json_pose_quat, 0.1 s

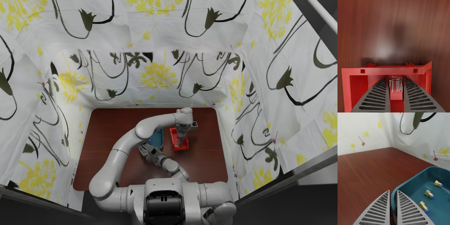R 402 145 62, 63 62 -46, 73 -68 9, 12. L 463 -133 24, 0 0 -100, -99 -12 0, 29. Camera -135 -3 1289, 55 -4 -83, -5 -100 1
{"right": {"position": [0.402, 0.145, 0.062], "rotation": [0.173, -0.773, -0.362, -0.490], "gripper": 0.012}, "left": {"position": [0.463, -0.133, 0.024], "rotation": [0.001, -0.750, 0.662, 0.000], "gripper": 0.029}}

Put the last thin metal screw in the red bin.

{"right": {"rotation": [0.173, -0.774, -0.363, -0.490], "gripper": 0.036}, "left": {"rotation": [0.001, -0.752, 0.659, 0.000], "gripper": 0.038}}
